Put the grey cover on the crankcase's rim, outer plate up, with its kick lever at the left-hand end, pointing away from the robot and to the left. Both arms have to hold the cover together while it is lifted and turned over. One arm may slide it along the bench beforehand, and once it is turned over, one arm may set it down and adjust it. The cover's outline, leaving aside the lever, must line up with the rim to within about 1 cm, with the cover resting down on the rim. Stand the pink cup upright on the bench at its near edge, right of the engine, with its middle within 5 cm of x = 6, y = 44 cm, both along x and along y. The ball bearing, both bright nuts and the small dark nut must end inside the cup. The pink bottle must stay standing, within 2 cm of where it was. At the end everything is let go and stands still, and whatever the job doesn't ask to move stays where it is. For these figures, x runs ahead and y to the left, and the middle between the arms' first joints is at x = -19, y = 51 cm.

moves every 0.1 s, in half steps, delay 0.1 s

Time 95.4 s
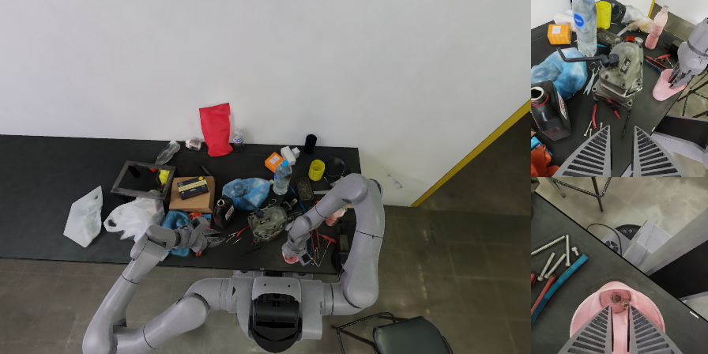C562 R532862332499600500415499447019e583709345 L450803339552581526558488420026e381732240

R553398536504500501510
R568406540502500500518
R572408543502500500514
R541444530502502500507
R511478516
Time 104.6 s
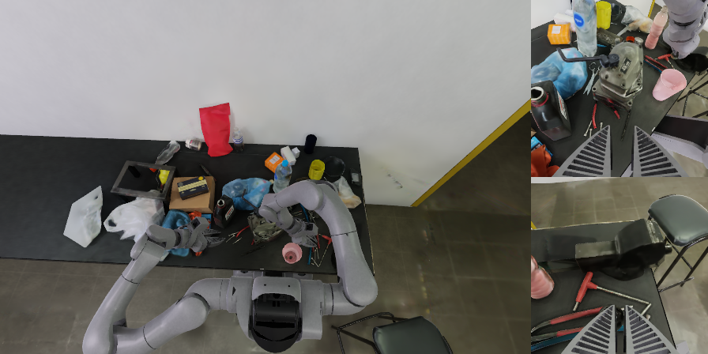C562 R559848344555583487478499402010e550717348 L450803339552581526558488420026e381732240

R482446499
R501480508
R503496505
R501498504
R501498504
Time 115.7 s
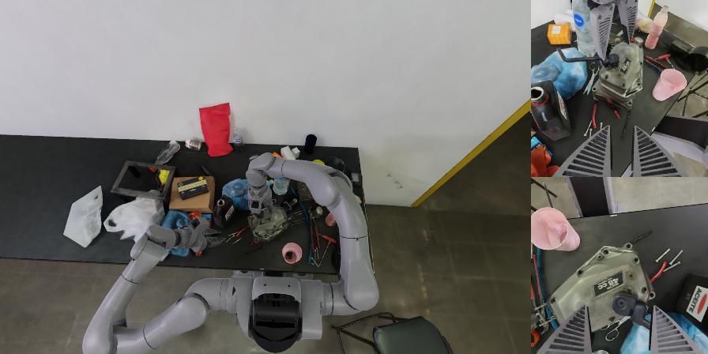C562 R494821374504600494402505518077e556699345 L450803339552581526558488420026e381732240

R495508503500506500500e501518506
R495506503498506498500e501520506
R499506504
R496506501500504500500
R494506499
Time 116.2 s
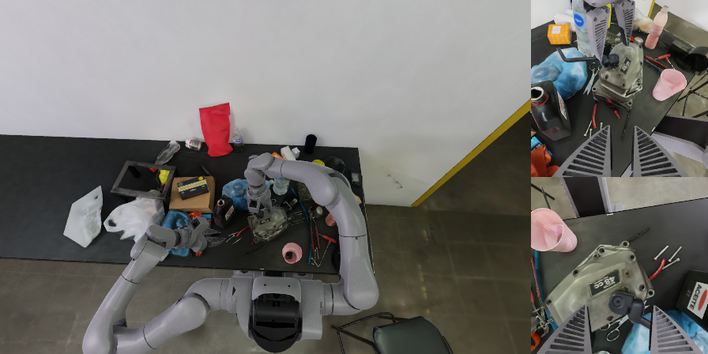C562 R493823375504600493402506521077e555701346 L450803339552581526558488420026e381732240

R494504499500504500500
R494504501
R495504503
R496504501500504500500
R496504499
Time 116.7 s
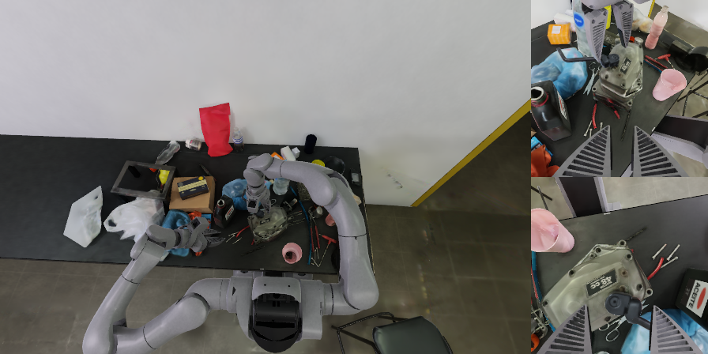C562 R492823375504600494403505523077e555702346 L450803339552581526558488420026e381732240

R496504499498504500500e501514504
R496506499e501516504
R497506504500504500500
R499504504
hold
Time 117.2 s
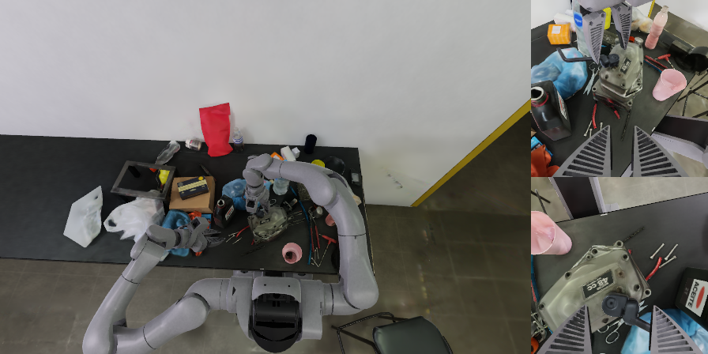C562 R491824375504600493403505525077e554704346 L450803339552581526558488420026e381732240

hold
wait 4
R500510498
R500520498
R500524498498502500500
R504522499
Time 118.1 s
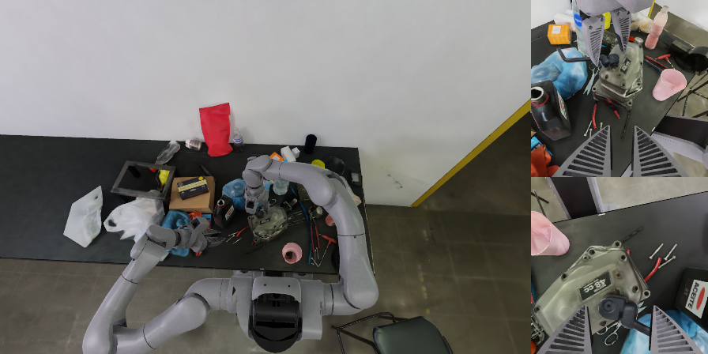C562 R491826375503600493404505526077e554705347 L450803339552581526558488420026e381732240

R506520499
R506514501
R506512503
R506514503
R506516501
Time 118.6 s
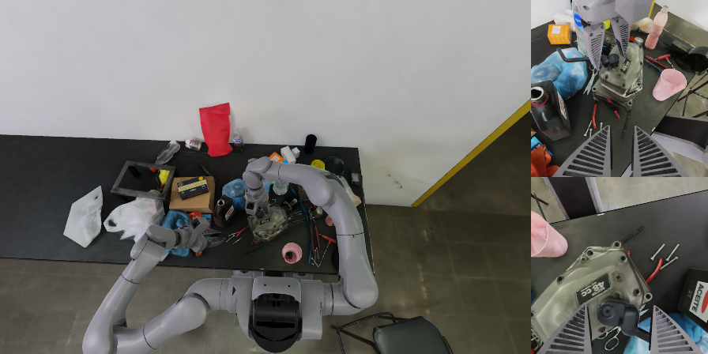C562 R491830375503600492404505527077e554708347 L450803339552581526558488420026e381732240

R504514501
R504514501e507518505
R506510503e510518504
R505508497
R505506497
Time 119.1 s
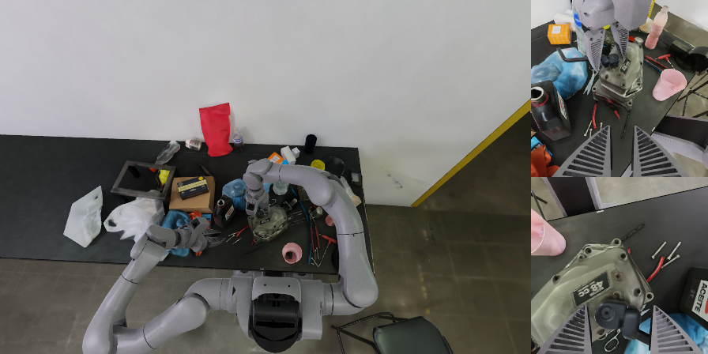C562 R491833375503600492404505527077e554711348 L450803339552581526558488420026e381732240

R502502498500500500460
R502500500500500500460
R500500500500500500460
R500500500500500500460
R500500500500500500460
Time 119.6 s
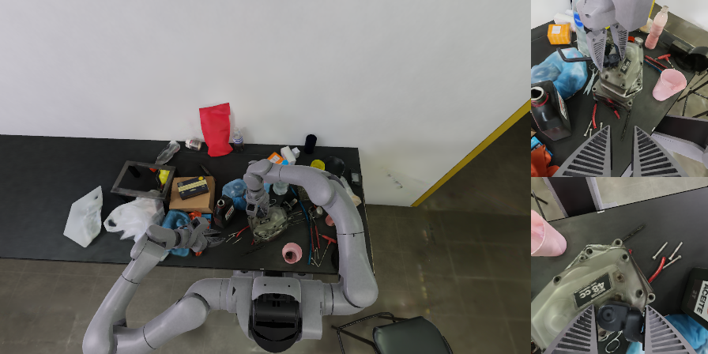C562 R491833375504600492404506527060e555711348 L450803339552581526558488420026e381732240

R500496498
R499492496
R499492494
R499494496
R498494498
R497494495
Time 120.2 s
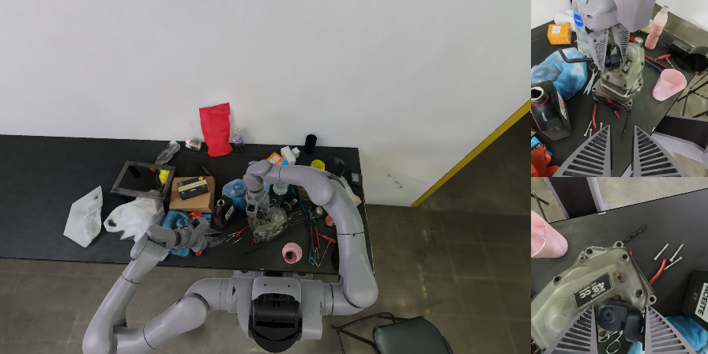C562 R492833374504600492404506527060e555710348 L450803339552581526558488420026e381732240

R497494495
R496496497
hold
R498498500
R498500500
R498502500
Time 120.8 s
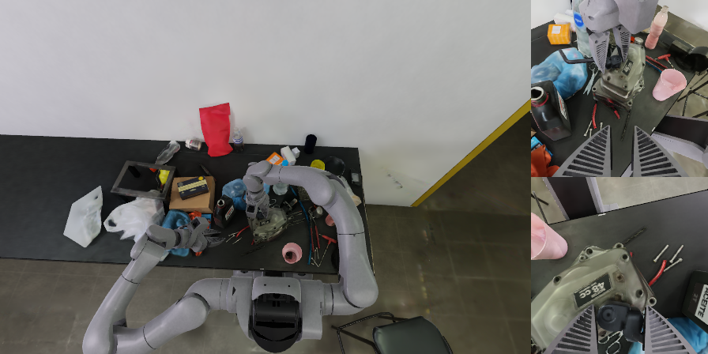C562 R491833373504600492404506527060e555710348 L450803339552581526558488420026e381732240

hold
hold
Re506508503
Re506508503
hold
hold
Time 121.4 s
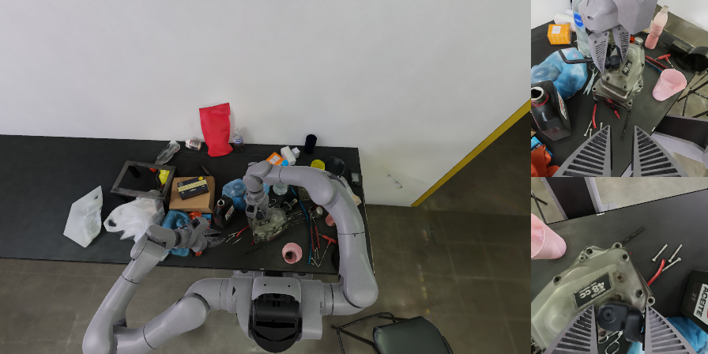C562 R491833373503600492404505527060e555710348 L450803339552581526558488420026e381732240

hold
R502500498500500500520
R502500498500500500520
R502500500500500498518
R500500502
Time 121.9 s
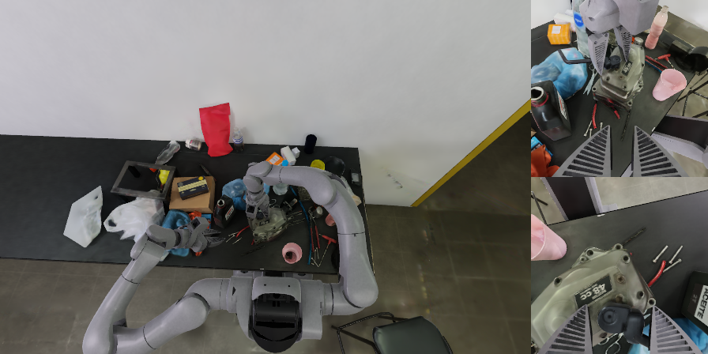C562 R491833372504600492404506527076e555710348 L450803339552581526558488420026e381732240

hold
hold
hold
R499470504
R499440506
R499410506
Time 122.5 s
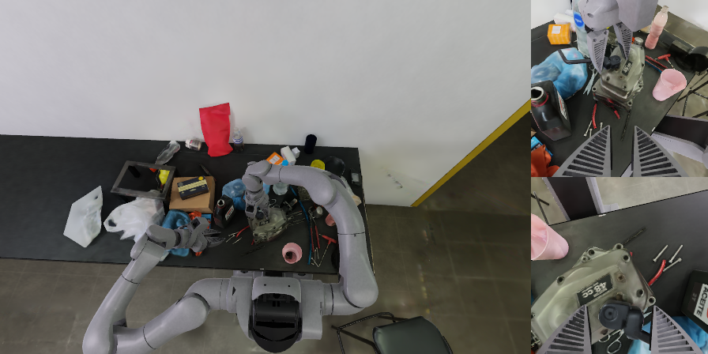C562 R491830373504600492404506527078e555709348 L450803339552581526558488420026e381732240

R500394502
R499432504
R501476504
R502496498
hold
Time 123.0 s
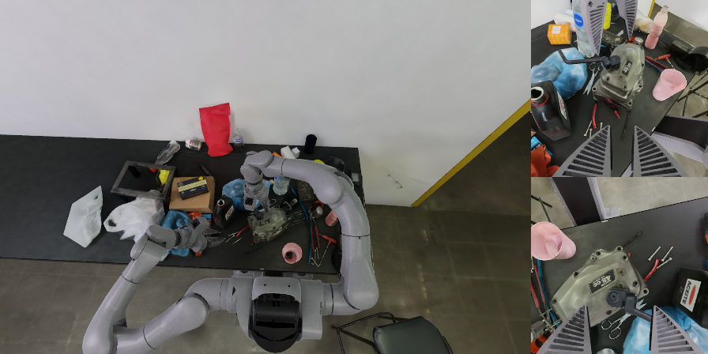C562 R491815374504600493404506527078e557701346 L450803339552581526558488420026e381732240

hold
hold
hold
hold
hold
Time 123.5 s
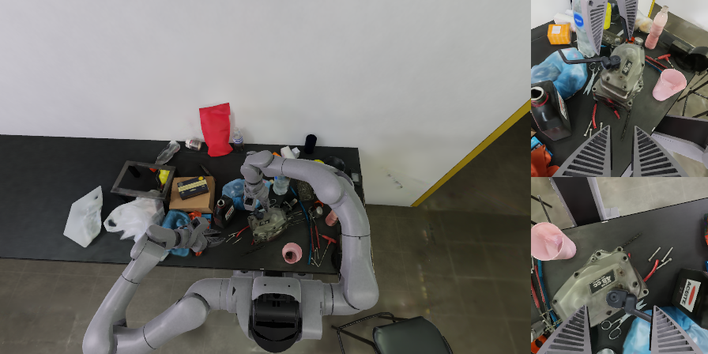C562 R491814373504600492404506527078e557701346 L450803339552581526558488420026e381732240

hold
hold
hold
hold
hold
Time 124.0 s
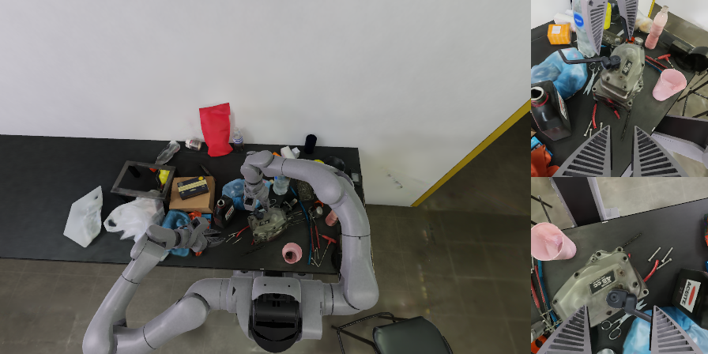C562 R491814373504600492404506527078e557701346 L450803339552581526558488420026e381732240

hold
hold
hold
hold
hold
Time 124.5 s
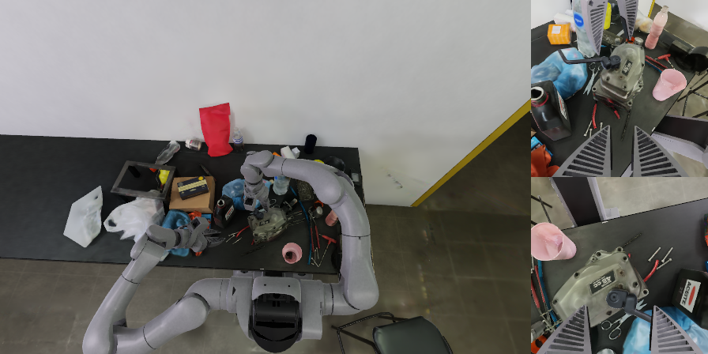C562 R491814373504600492404506527078e557701346 L450803339552581526558488420026e381732240

done
